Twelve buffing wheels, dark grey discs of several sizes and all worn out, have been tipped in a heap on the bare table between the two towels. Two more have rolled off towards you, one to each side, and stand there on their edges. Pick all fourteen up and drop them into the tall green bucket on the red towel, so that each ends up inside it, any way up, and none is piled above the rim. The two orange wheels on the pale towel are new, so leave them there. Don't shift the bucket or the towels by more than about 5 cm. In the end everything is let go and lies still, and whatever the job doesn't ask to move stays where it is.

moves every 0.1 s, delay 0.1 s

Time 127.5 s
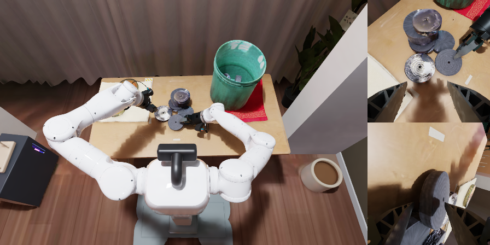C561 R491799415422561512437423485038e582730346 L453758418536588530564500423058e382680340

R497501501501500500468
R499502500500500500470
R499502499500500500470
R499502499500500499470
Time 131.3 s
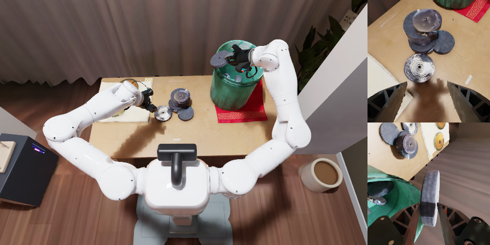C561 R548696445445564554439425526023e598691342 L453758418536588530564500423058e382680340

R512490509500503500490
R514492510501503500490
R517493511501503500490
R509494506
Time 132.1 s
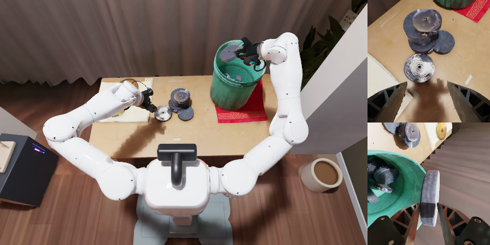C561 R559694452450565557440427532023e596688345 L453758418536588530564500423058e382680340

R504497504501501501490e501493498
R507496503
R508496503501502501490
R506496504
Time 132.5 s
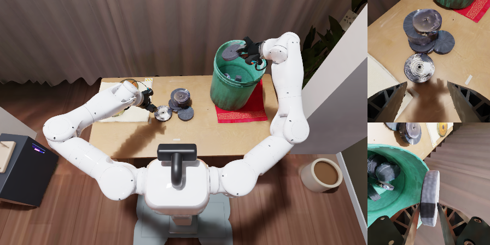C561 R562694453451565558440426532023e595687345 L453758418536588530564500423058e382680340

R503496503501501500528
R499496501501500500528
R497496500501499501523
R498497500500499501505
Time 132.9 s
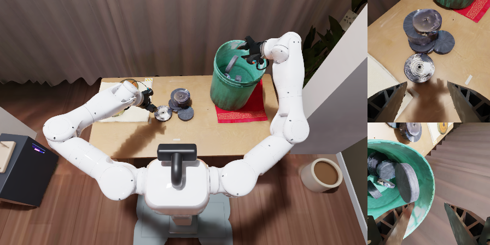C561 R563694454452565559441427533047e595686345 L453758418536588530564500423058e382680340

R498497500
R498497500
R499498500
hold
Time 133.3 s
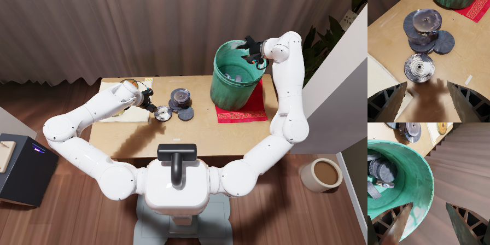C561 R563693454451565558441426533049e595686346 L453758418536588530564500423058e382680340

hold
hold
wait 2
L508502509500495500500
L517504519500491500500
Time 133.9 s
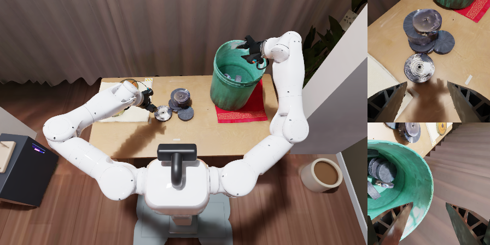C561 R562693454451565558441426532049e595686346 L454758420535588532567500425058e384680342

L522506521500491500500
L522507521500490500500
L522507521500490499500
L522507521500490499500e525497523
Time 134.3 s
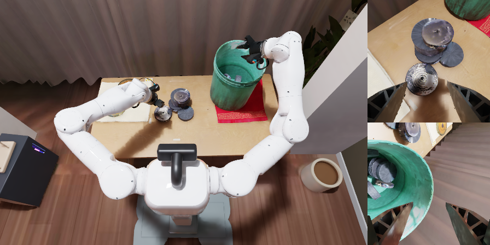C561 R562693454451565558441426532049e595686346 L462760428531588536576500435058e391680349

L522507522500490499500e527497522
L521506522500490500500
L521506522500490500500
L522506522500490500500
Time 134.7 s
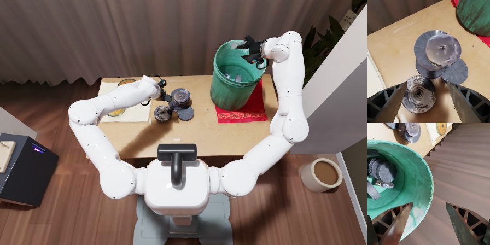C561 R562693454451565558441426532049e595686346 L470762437526588540585499448058e401680358

L522506522500490499500
L522506522500490499500
L522506522500489500500
L523506522500490500500
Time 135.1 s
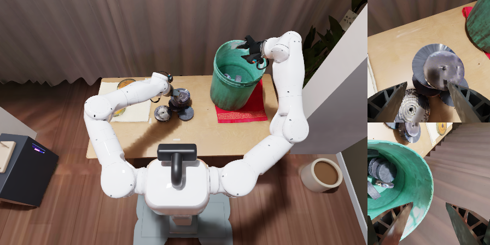C561 R562693454451565558441426532049e595686346 L479765446520588544592498462058e412683365

L515504513500495499500
L511504511500495499500
L512504514500493499500
L515504513500494500500
